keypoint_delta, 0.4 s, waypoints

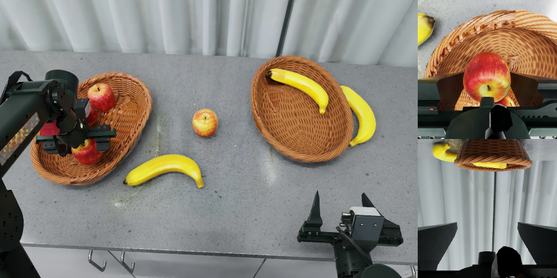R 249 573 239, 6 5 100, -100 2 6, 84. L -290 674 407, 0 98 17, -100 1 -7, 66. Camera 737, 0 84 55, 100 0 0

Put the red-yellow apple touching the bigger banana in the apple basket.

L499517503482500496515501500
